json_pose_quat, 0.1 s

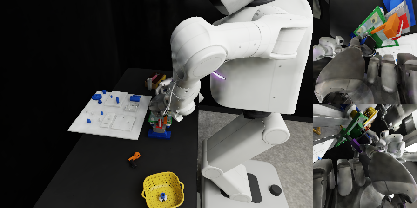R 367 41 144, 5 91 -41, -100 1 -8, 12, tips -41 -85 194, -41 -104 195, -24 -78 97, -5 -82 91, 16 -87 80. L 364 108 127, 2 -39 -92, 100 6 0, 73, tips -55 54 200, -54 140 200, -25 77 99, -5 79 94, 14 83 85. Camera 247 833 733, 15 -78 -61, -98 -19 0
{"right": {"position": [0.367, 0.041, 0.144], "rotation": [0.409, -0.607, 0.582, 0.354], "gripper": 0.012, "thumb": [-0.041, -0.085, 0.194], "index": [-0.041, -0.104, 0.195], "middle": [-0.024, -0.078, 0.097], "ring": [-0.005, -0.082, 0.091], "little": [0.016, -0.087, 0.080]}, "left": {"position": [0.364, 0.108, 0.127], "rotation": [0.144, 0.673, 0.712, -0.138], "gripper": 0.073, "thumb": [-0.055, 0.054, 0.200], "index": [-0.054, 0.140, 0.200], "middle": [-0.025, 0.077, 0.099], "ring": [-0.005, 0.079, 0.094], "little": [0.014, 0.083, 0.085]}}

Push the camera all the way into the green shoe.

{"right": {"position": [0.367, 0.041, 0.145], "rotation": [0.410, -0.606, 0.583, 0.354], "gripper": 0.000, "thumb": [-0.042, -0.084, 0.194]}, "left": {"position": [0.370, 0.108, 0.127], "rotation": [0.144, 0.672, 0.713, -0.138], "gripper": 0.076, "little": [0.014, 0.083, 0.084]}}
